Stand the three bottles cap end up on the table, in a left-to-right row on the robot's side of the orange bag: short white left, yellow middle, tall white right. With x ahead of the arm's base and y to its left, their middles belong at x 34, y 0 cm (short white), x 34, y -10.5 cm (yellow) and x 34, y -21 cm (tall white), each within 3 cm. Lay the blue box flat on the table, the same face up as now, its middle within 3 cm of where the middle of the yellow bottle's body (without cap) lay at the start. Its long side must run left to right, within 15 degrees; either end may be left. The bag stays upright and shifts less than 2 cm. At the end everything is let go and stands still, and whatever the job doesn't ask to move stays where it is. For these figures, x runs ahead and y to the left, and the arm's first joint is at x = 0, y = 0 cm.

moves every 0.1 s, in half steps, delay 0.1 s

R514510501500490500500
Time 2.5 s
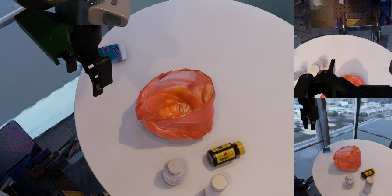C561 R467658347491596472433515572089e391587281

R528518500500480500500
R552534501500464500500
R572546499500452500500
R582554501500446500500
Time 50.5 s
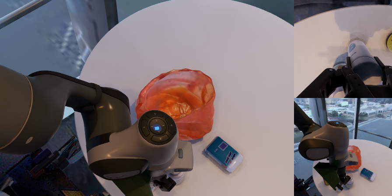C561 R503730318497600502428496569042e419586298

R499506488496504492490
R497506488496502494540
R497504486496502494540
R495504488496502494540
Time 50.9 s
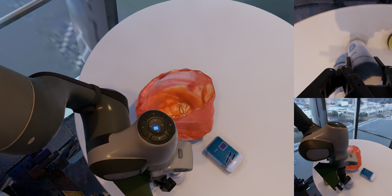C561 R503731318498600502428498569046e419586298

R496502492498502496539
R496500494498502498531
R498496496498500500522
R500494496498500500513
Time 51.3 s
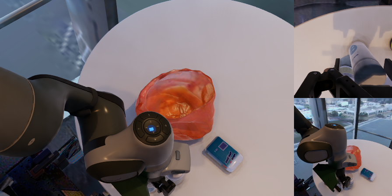C561 R503732317500600501429499570080e419586298

R500494498500500500505
R498496498
hold
hold
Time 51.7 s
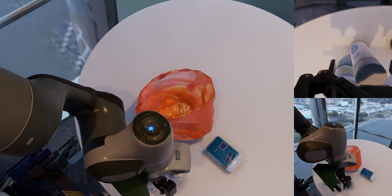C561 R503731316500600500429500570089e419586298

hold
hold
hold
hold
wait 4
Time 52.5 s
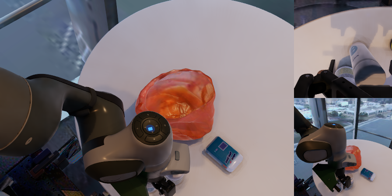C561 R503731316500600500429500571089e418586298

hold
R502470502
R502444502
R527418514
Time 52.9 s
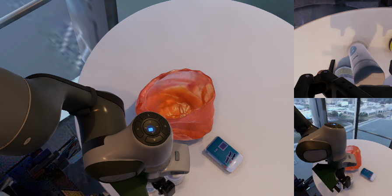C561 R502729316499600501429499571089e416586299

R552402527
R568428536
R570462538
R564494534
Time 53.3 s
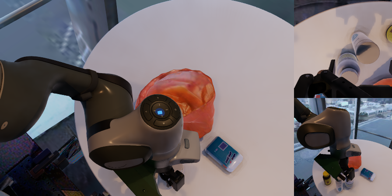C561 R509716320501600500428501570089e412585300

R556518527
R550530523
R545534517
R541532515
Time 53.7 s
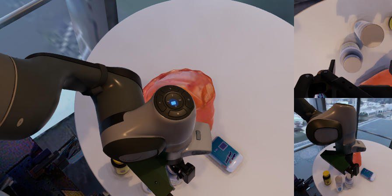C561 R514717323500600501428500569089e417586299

R539528514
R537526512
R535526510
R535526510
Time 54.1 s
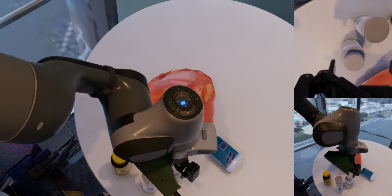C561 R516719324499600501428499569089e421587298

R533524510
R531522508
R529518508
R526516506
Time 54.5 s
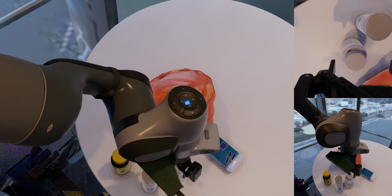C561 R517720324498600501428498569089e424587297

R524514504
R524514504
R522514505
R518514505
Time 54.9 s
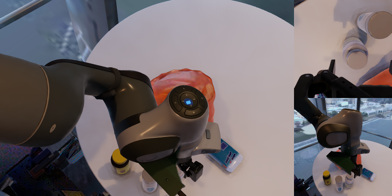C561 R518721324499600500428499570089e425588297

R512512505
R508508501
R504502500
hold
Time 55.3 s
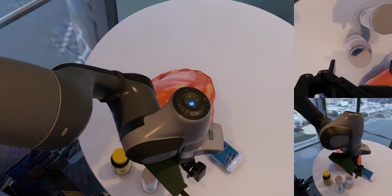C561 R521723325499600501429499570089e428588296

R498496500
R496496500
R496496498
R496496498
R496496496
R496496496
R496496496
R496496496
R496518498
R494542498
R494566498
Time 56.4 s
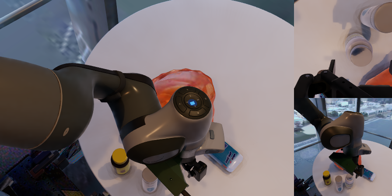C561 R521723325500600500429500570089e429589296

R496584502500500500500
R498582504
R500574506
R502558508
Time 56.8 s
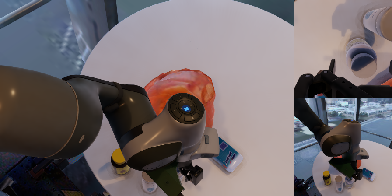C561 R520731324501600499429502570089e434590295

R502544508
R502534508
R504526508
R504522508
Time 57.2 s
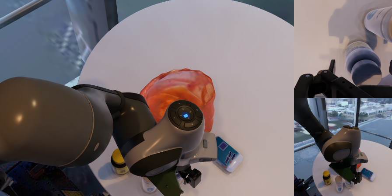C561 R520737324500600499429501570089e439592293

R504520506
R504518506
R504518506
R504516506502500500460
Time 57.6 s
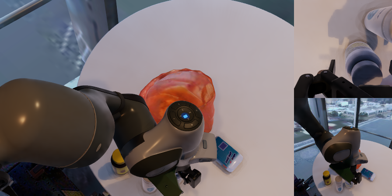C561 R520737324500600499429501570089e439592293

R504516506502500500460
R502514506502500502460
R502510504500500502460
R504504504500500500460
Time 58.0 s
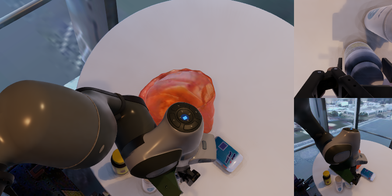C561 R519739325500600500429500570060e440593293

R504500502500500500460
R502500502500500500460
R502502500500500500460
hold
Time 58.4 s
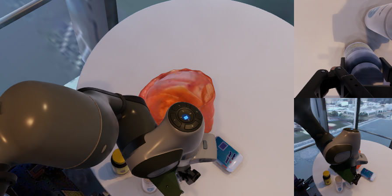C561 R520739325500600500429501570059e441593293

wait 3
R500474500500502500490
R500446500500504500490
R500412506500514500490
R497382512500522502490
R491382515498520500490
R485394513498518500490
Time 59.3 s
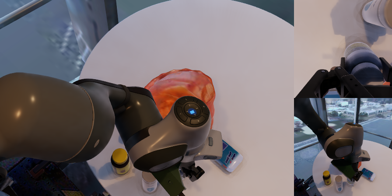C561 R523731327500600501434500575059e437592294

R478428507498512500490
R476456502498508502490
R478474499
R478482499
